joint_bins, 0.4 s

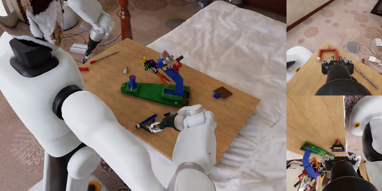R joints 42 -3 -93 117 -134 6 52, 321 -195 202, 11 74 -66, -99 15 0, 100. L joints -69 -75 154 -91 94 -43 -42, 390 430 169, -29 38 -88, 79 62 1, 25. Camera -198 -616 1003, 52 49 -70, 69 -72 0

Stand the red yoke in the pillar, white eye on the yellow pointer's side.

128 128 128 128 128 128 128 255 131 131 129 129 127 132 132 62
